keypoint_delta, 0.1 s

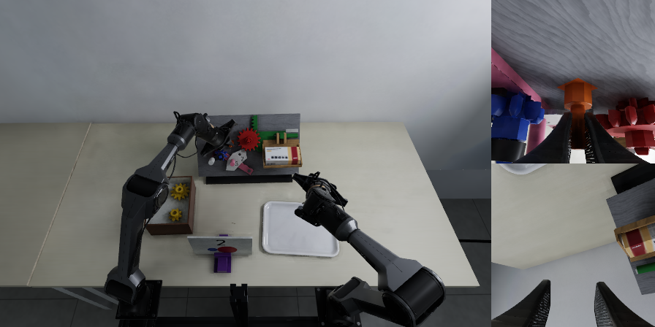R 216 800 467, 23 70 68, -87 -17 47, 37. L -70 870 672, 46 84 28, 70 -53 47, 11. Camera 1030, -1 83 56, 100 1 0

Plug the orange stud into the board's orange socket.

R500500500504501498496499502 L500501501508492507489507494
